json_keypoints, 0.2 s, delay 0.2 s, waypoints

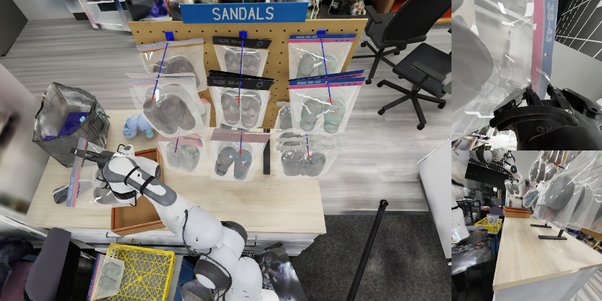R 701 412 586, 60 80 1, -28 20 94, 40. Camera 10 -1 1447, 48 -12 -87, -35 -94 -6
{"arm": {"points": [628.7, 316.9, 584.9, 709.6, 406.5, 557.7, 693.0, 418.4, 614.3]}}

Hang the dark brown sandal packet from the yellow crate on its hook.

{"arm": {"points": [596.3, 269.1, 620.5, 687.1, 346.1, 602.2, 684.3, 351.3, 621.5]}}
